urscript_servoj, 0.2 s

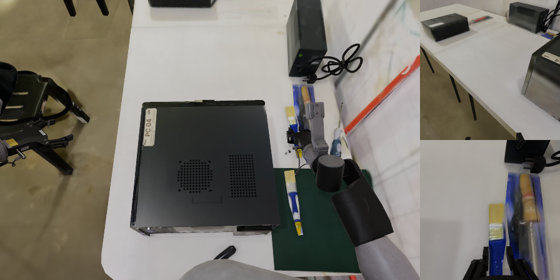R joints 22 25 -37 -81 42 34 -16, 583 -126 19, 74 21 -64, 27 -96 0, 26. L joints 36 54 -44 -83 -32 15 -64, 368 533 163, 72 -40 -56, -48 -88 0, 70. Camera 112 63 831, 42 9 -90, 21 -98 0
servoj([0.3895, 0.4332, -0.6447, -1.4163, 0.7281, 0.6019, -0.2839]) # right
rq_move(160) # right
servoj([0.6291, 0.9412, -0.7731, -1.4446, -0.5536, 0.2632, -1.1168]) # left
rq_move(0) # left

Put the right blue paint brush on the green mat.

servoj([0.3864, 0.4435, -0.6300, -1.4557, 0.7466, 0.6450, -0.2984]) # right
rq_move(255) # right
